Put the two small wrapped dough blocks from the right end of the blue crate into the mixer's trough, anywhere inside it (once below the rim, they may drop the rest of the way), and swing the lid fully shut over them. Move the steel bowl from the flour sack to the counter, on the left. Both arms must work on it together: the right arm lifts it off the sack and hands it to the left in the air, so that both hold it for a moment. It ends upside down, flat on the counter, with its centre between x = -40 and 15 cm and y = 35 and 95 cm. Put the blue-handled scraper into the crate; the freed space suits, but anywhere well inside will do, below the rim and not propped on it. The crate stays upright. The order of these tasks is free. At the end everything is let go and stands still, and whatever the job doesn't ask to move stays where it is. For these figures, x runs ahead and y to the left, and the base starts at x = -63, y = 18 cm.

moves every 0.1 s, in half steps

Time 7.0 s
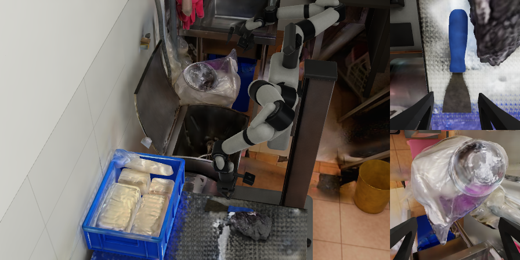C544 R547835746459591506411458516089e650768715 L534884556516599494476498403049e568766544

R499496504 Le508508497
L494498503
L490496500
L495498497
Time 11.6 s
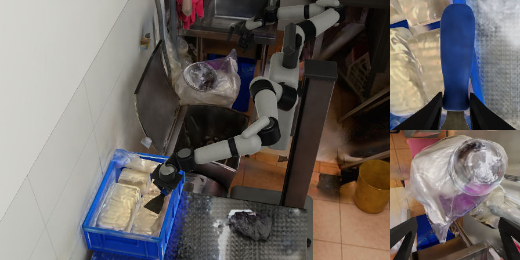C544 R546835746459591506410458515089e650769715 L468856536490599509591513460030e558782541

L398502477512446510490
L418516486510458508490
L435524489507470507490
L457538497505482505490
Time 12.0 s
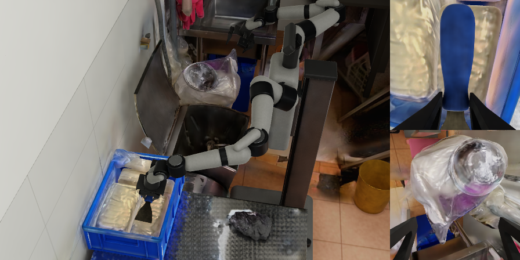C544 R546835746459591506410458515089e650769715 L455861532484598511598517488030e551795542

L470548501503490506490
L482556503503496504490
L490560502
L494548503
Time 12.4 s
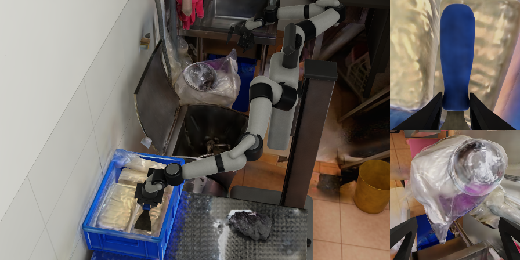C544 R546835746459591506410458515089e650769715 L453873531484598511598517492030e547803545

L493534505
L490524502
L490522500
L490510502501500506526
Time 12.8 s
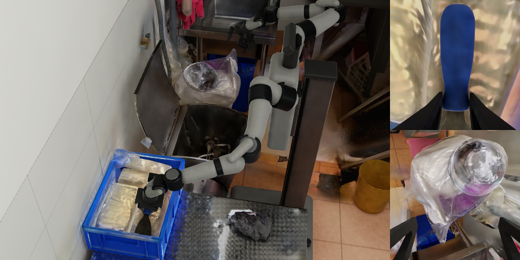C544 R546835746459591506410458515089e650769715 L453879531483598511598518492031e546807546

L492502501501500504526
L492494501501500504523
L492492501501502504505
L494492501
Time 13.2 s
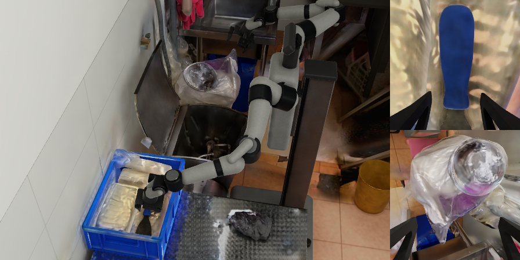C544 R546835746459591506410458515089e650769715 L453880532482598511598519491054e546808546

L494492501
L494494499
L496496501
hold
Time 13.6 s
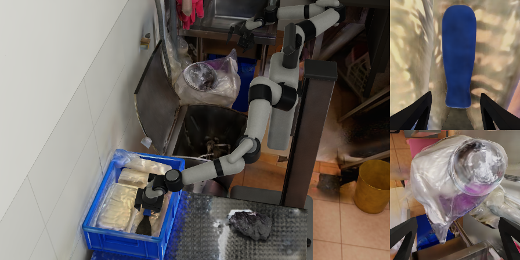C544 R546835746459591506410458515089e650769715 L452879532482598511598520491054e546807546

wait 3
L500482502
L500466502
L500450500500498500500
L500446498498494498500
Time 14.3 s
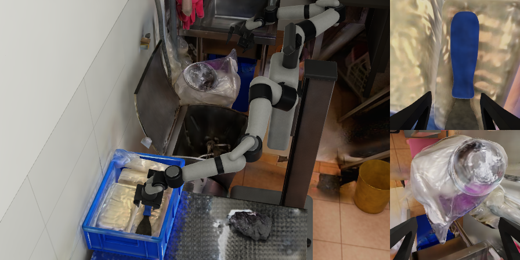C544 R546835746459591506410458515089e650769715 L452873532481597512598520492054e548804544

L504454511499484496500
L508464523501474496500
L514482536501462494507
L516492542501452492507
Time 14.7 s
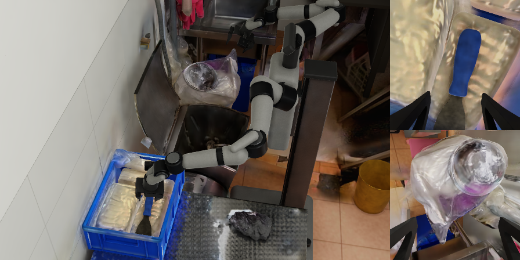C544 R546835746459591506410458515089e650769715 L454868537482598508598516514058e550797543

L515498550501448492508
L513500551503448491505
L513502552503448491507
L511506561503448493505
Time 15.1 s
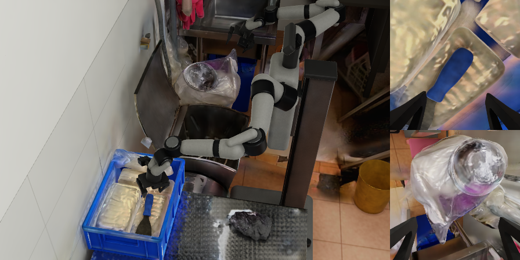C544 R546835746459591506410458515089e650769715 L457868545486599501586511551067e549796544

L512508567505450493507
L511508565505450491505
L511506563505450491506
L512506567505450493500
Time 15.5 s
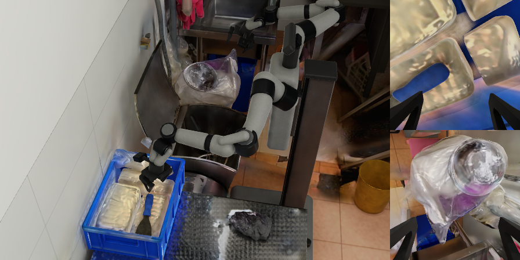C544 R546835746459591506410458515089e650769715 L460870556492600499562506579074e542801549

L513508563505448493506
L513510561505448491505
L514516558506452491506
L517508552504452489500e466490537
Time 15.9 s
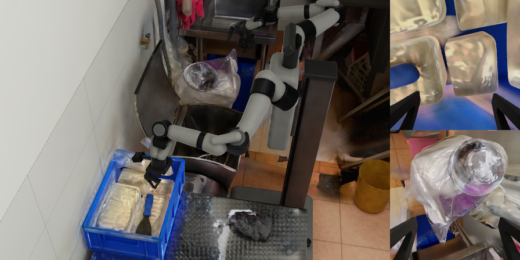C544 R546835746459591506410458515089e650769715 L462873565496600499536502593080e536805555

L510492543503456493500e469456534
L507490541503462493500e473422541
L503488526499472496500e479434532
L487472504496484503500e489460518
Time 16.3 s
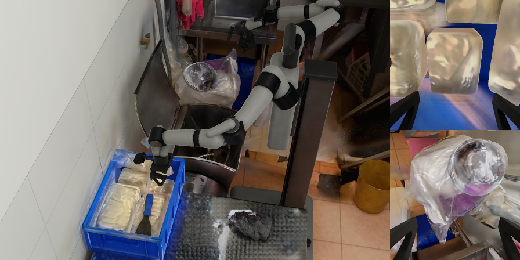C544 R546835746459591506410458515089e650769715 L465874571501600499519500598081e532797560

L482474501501496506500
L498496500
L504504499
L502504500
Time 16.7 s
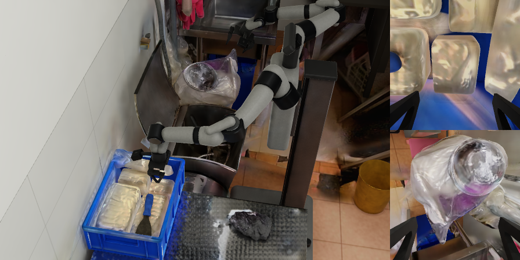C544 R546835746459591506410458515089e650769715 L463871571499600500517500598081e532795560

L502504500
L502504500
hold
hold
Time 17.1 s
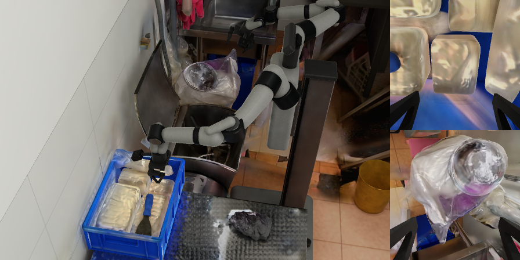C544 R546835746459591506410458515089e650769715 L463872571500600500518500598081e532796560

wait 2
L502516500
L504532499
L508552499
L506560499e492506514
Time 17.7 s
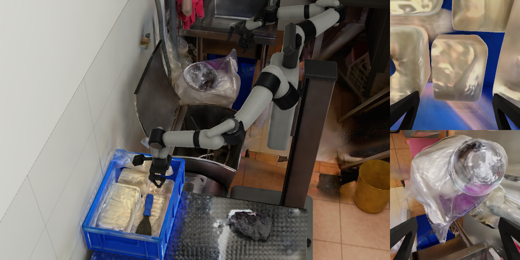C544 R546835746459591506410458515089e650769715 L464879570500600500517500599081e532798560

L504556501e489500520
L496542503
L487530504
L495540505
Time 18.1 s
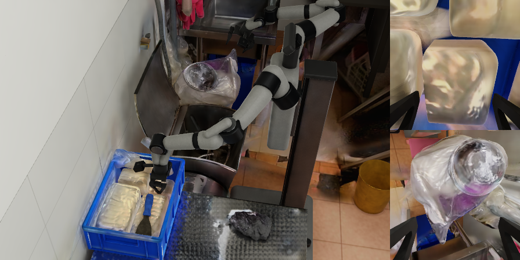C544 R546835746459591506410458515089e650769715 L464888570499600500517500598081e530800563

L503548504e489512520
L505544503e488510522
L498520500498500500460
L489498504500500502460
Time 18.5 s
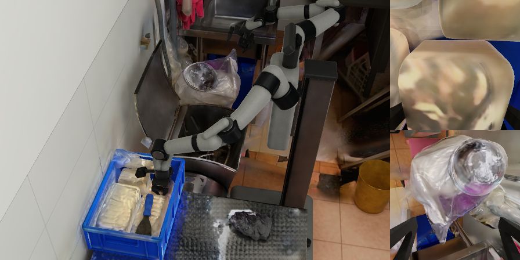C544 R546835746459591506410458515089e650769715 L466895570501600500517500599072e529802566

L494496501500500502460
L494496501498500502460
L494496501498500502460
L494496503500500502460
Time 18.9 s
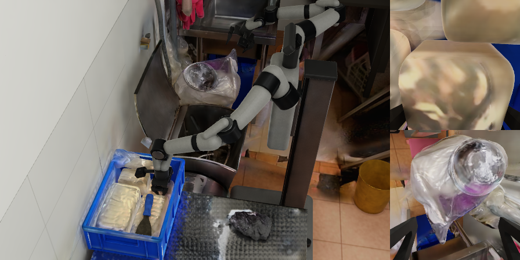C544 R546835746459591506410458515089e650769715 L465895570501600500517500599069e529802566

L496496501
L496496501
L496496501
L498496500
hold
L496498503
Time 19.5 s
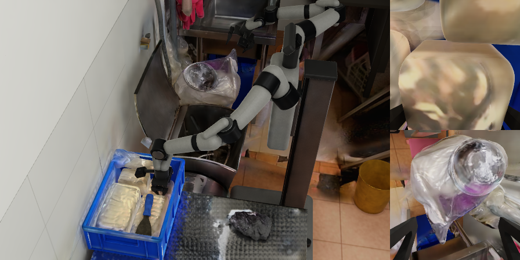C544 R546835746459591506410458515089e650769715 L465895570500600500517500599069e529802566

L496498503
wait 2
L496480499
L494462501
L489440504
